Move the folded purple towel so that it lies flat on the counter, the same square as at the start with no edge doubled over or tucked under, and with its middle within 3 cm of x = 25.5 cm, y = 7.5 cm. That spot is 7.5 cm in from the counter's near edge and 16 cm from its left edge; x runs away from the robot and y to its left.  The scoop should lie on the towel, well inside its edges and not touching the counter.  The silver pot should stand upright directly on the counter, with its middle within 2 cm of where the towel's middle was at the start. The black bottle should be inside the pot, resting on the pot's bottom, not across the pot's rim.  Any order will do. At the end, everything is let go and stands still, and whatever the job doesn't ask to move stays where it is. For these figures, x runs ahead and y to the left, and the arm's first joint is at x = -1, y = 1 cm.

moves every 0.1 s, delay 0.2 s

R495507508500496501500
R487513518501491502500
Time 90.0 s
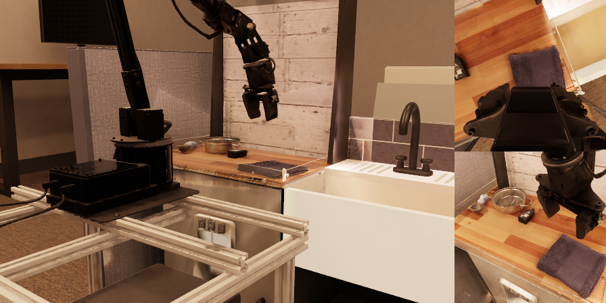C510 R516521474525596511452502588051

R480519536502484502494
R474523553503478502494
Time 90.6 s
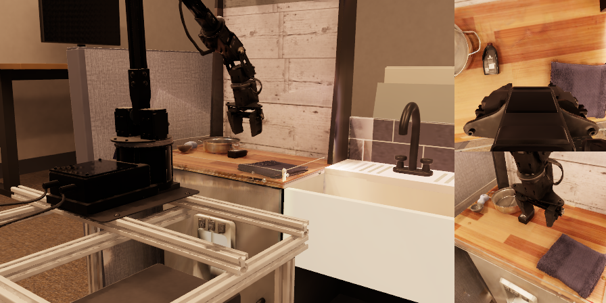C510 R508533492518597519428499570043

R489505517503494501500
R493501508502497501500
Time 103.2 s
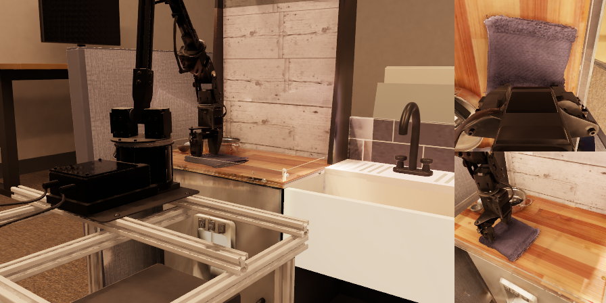C510 R486544498501600498562501578049

R502475530512497492489
R501488534511496492482
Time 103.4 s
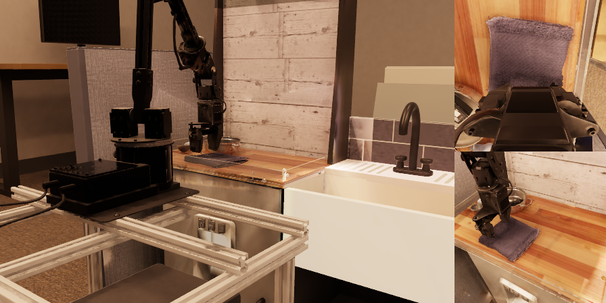C510 R486541500501600500563500578047

R501499533509496493488
R501501524506497494489
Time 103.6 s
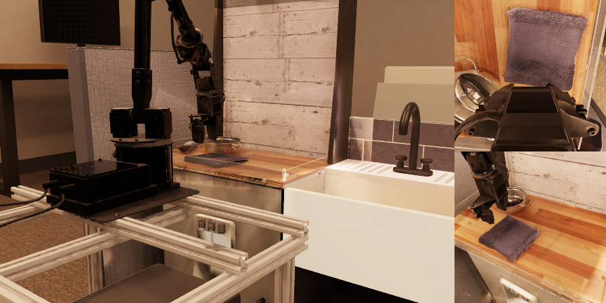C510 R486537506506600507562491578037

R500502516504498496494
R500500508503498498500
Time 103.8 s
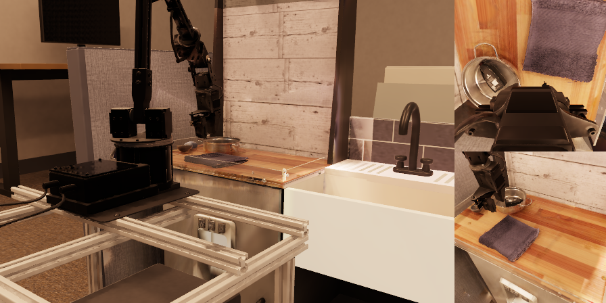C510 R487536512511599513560483579028

R501500503
hold
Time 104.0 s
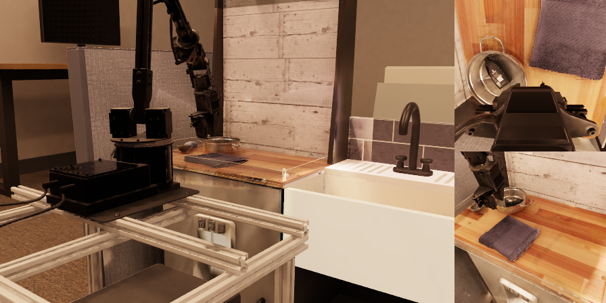C510 R486536514513598515559480579024

hold
R502499501
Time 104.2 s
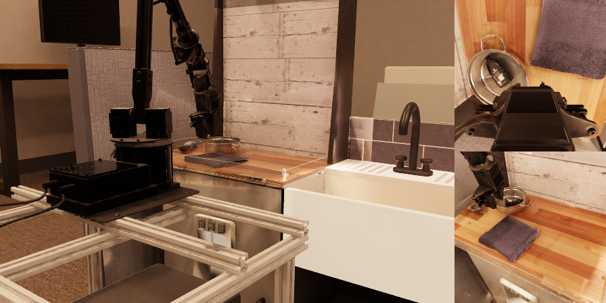C510 R486536515513598516558480579023

R502499501
R504507502500501499500
R507515503
R506520502
R505521500
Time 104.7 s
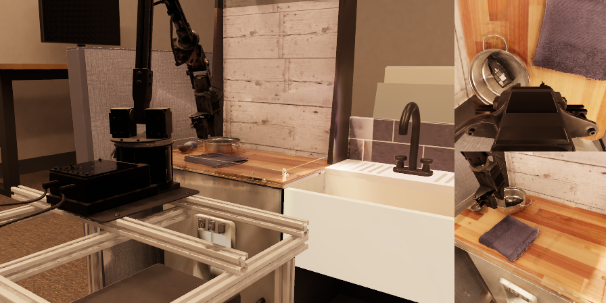C510 R487538515513598516558479579023

R503513499499501500476
R501506497499501500476
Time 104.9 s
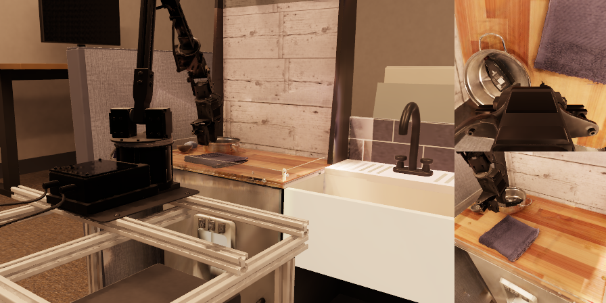C510 R487542517513598517557479579023

R501501498499501500489
R501500498500501500495
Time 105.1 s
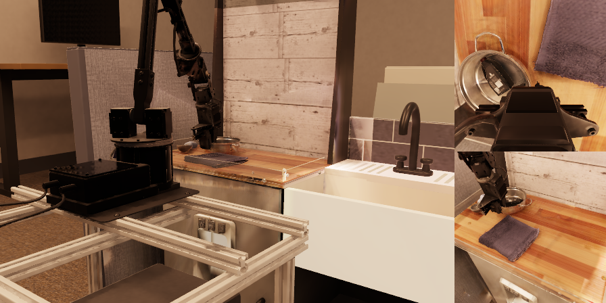C510 R487544517513598516557479579008

R502500498500501500495
R502501498499500500495
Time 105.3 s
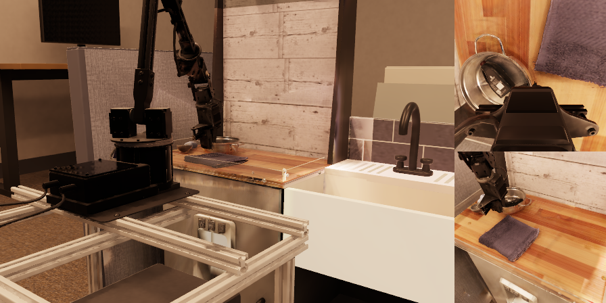C510 R487544517513598517557479579005

R501488500501500500495
R499476502
R499473500
R500471502
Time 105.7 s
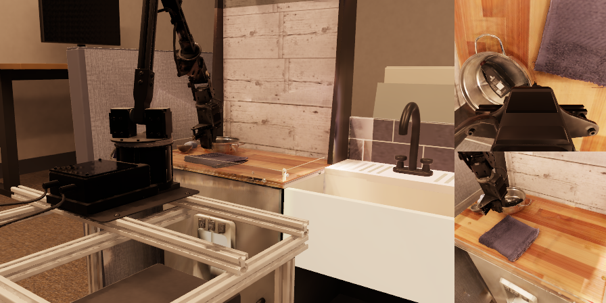C510 R487543516513598515558480579005

R501480503503500500495
R500491503
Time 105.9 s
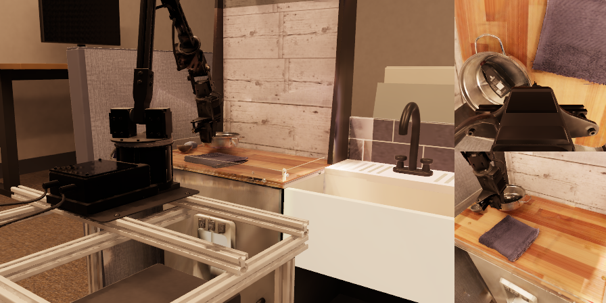C510 R487539516514598514557481580005

R500495502
R500495502
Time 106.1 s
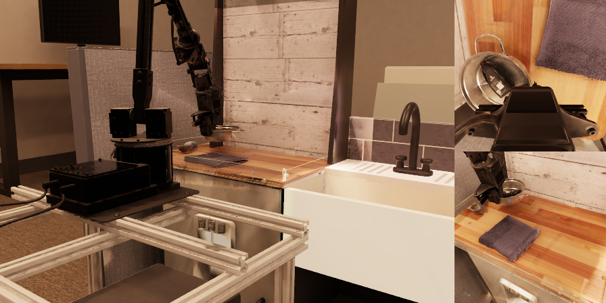C510 R487536516514598515557480580005

R500495502
R500496502
R501496502
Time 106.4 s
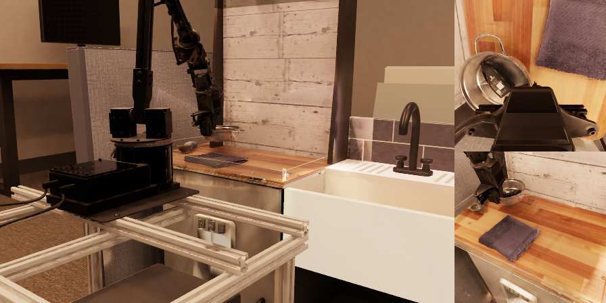C510 R487536516514598515557480580005

R500497500
hold
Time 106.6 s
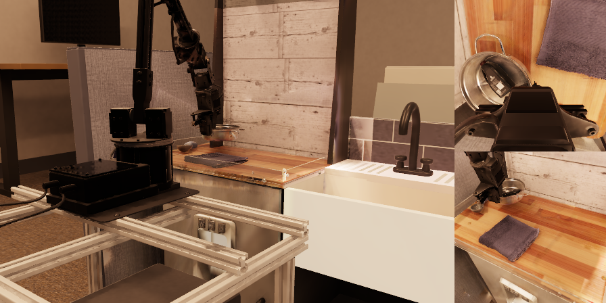C510 R487536516514598516557479580005

hold
hold
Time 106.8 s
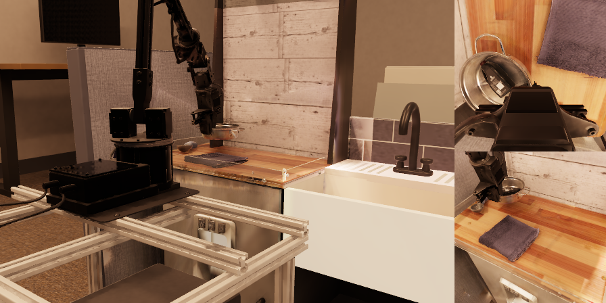C510 R487535516514598516557479579005

hold
R505503490499497500495
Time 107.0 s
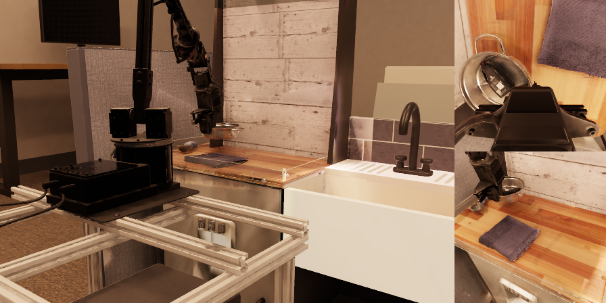C510 R487535516514598516557479579005

R509505481499494500495
R520504464499489500495
R530504450499485500495
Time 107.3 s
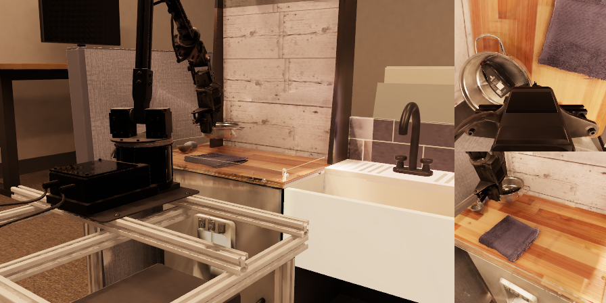C510 R488534515513598517553479582005

R536502443500485500495
R537502442500485500495
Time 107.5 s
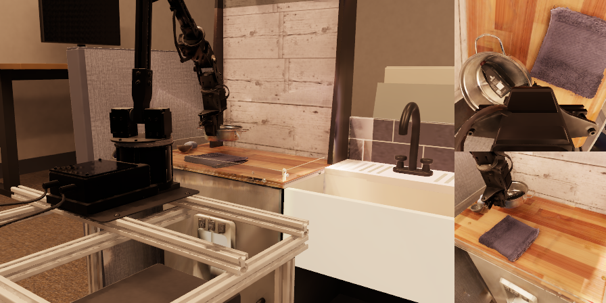C510 R492535508510598517542480588005

R535503441500484500495
R534503440500484501495
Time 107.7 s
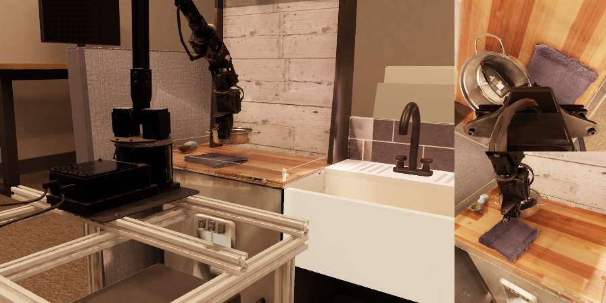C510 R499535497507598518529481594005

R536504440500485501495
R537505441500486502495
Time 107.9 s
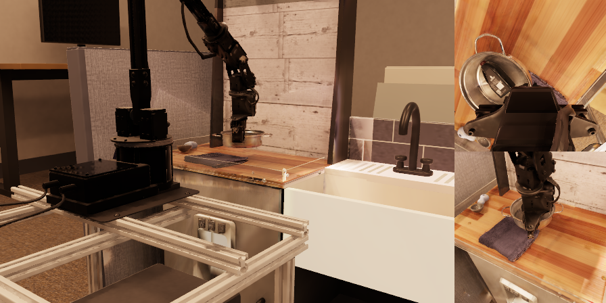C510 R506535486505598520514480597005

R532513449500489501495
R526520456500492501495
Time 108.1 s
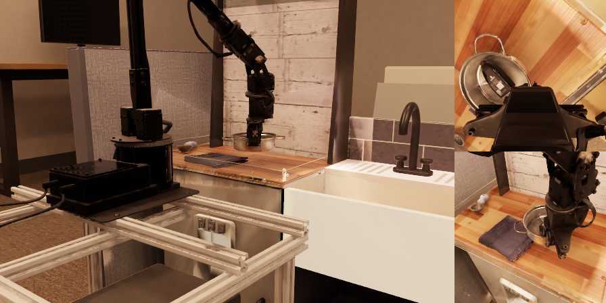C510 R513535475502598520500480598005

R512523475500496502495
R500523490
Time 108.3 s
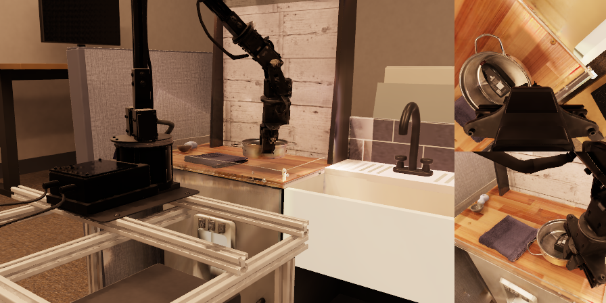C510 R518538465498598520490480597005

R496515498499501502515
R496507499499500502515
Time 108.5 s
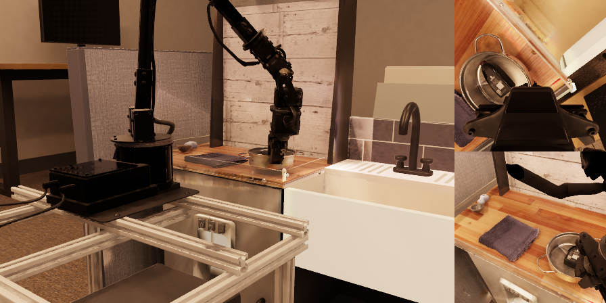C510 R521541460498598521489479597005

R496505499499500502512
R496505499
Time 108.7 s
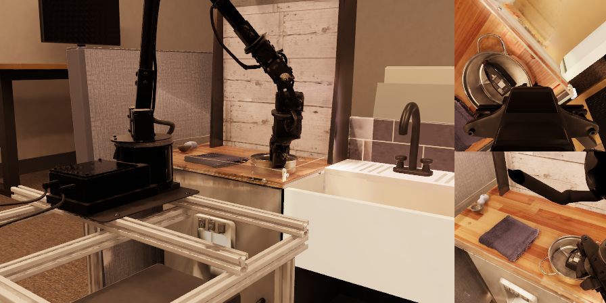C510 R521543461499598521489479597012

R496505499
R496505499
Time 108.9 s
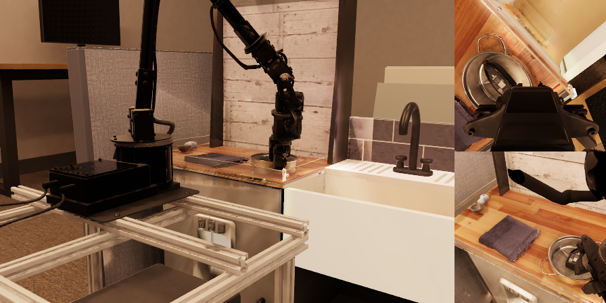C510 R521543461499598521489479597019

R497503499
R498502499
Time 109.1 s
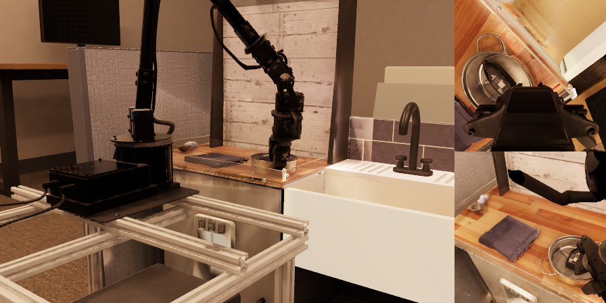C510 R521543461499598521490479597019

hold
hold
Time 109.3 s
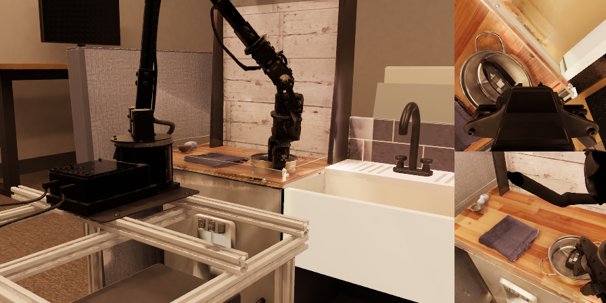C510 R521543460498598521490479597019

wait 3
R503489499500500498500
R505477497500500497500
R500464503500496497500
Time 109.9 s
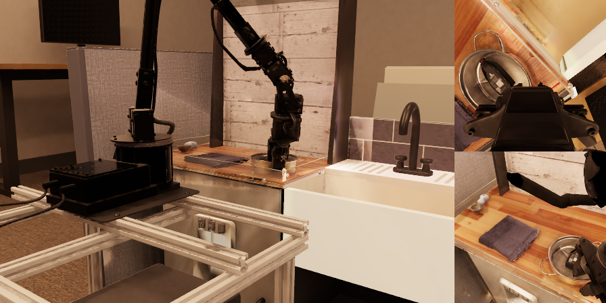C510 R520543460497598521490479597019

R493455510500492496500
R481470529500484494500
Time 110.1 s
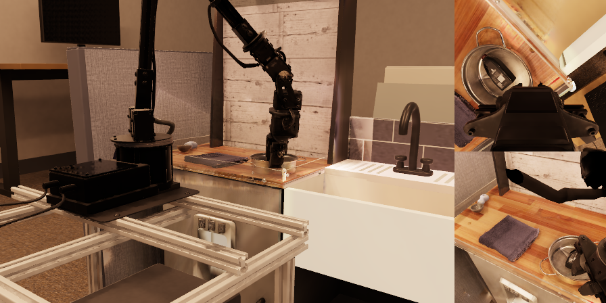C510 R519540460496598520490479597019

R469489545499478494500
R464499556498473495505
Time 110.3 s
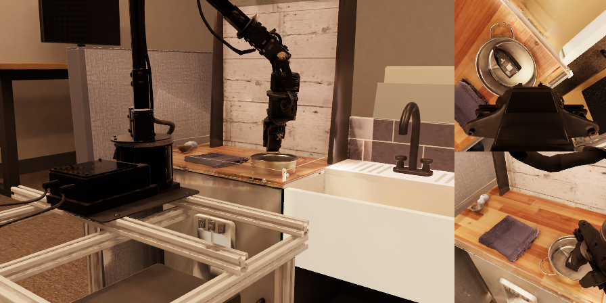C510 R518533461497598520486480597019

R465499557499473495505
R464499557499473495505
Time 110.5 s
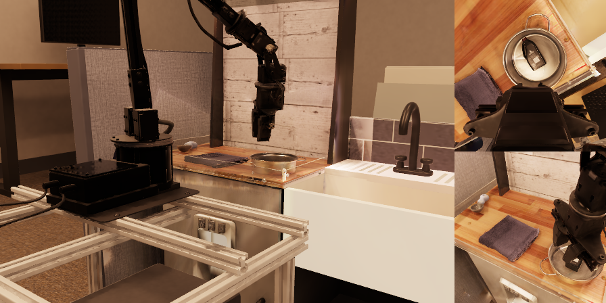C510 R512531471498598519471482594020

R463499556499473495500
R463498556499473496500
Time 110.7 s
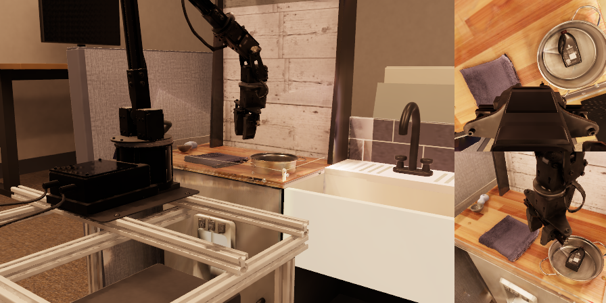C510 R505531481498599517455484588023

R461499555498474497500
R461499555498474497505
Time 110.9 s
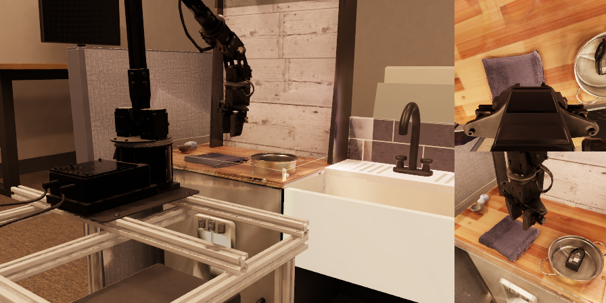C510 R499531491498599515440486579025

R461499554498473496505
R462499552498474497505
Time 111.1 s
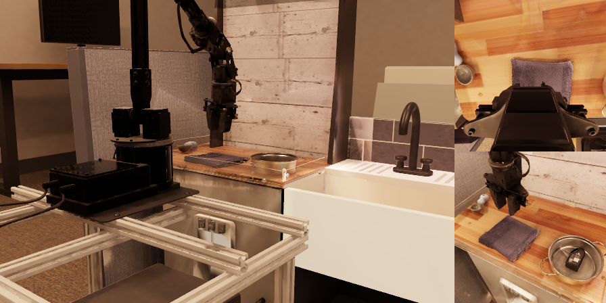C510 R492531502498599515427488567026

R463499551498475497500
R473500538499481498500
